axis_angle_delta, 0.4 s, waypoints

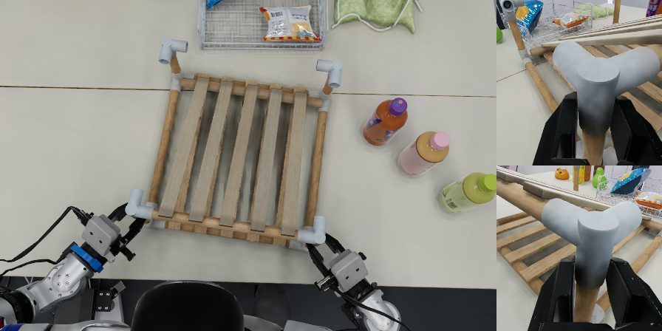R 172 -169 121, 80 57 -20, 59 -81 5, 21. L 223 139 123, 76 -61 -21, -64 -77 -8, 22. Camera 75 -54 947, 26 0 -96, 1 -100 0

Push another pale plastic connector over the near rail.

right position: 1.2 -1.1 0.0; rotation: 0.68 0.42 -0.59 2.4; gripper: 1.5
left position: -1.2 -0.8 0.1; rotation: -0.67 0.40 -0.62 2.7; gripper: 1.1
